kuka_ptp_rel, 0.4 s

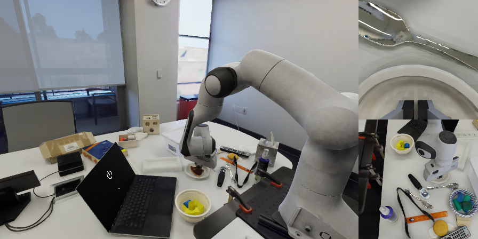R joints 5 65 -10 -104 35 170 81, 558 -103 13, 5 -6 -100, -93 -36 -2, 4. Camera -84 572 651, 74 -58 -34, -61 -79 3

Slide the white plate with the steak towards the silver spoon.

PTP_REL {A1 0.21, A2 -0.57, A3 -0.30, A4 -0.30, A5 -0.03, A6 -0.35, A7 0.26}
GRIP(6.0)
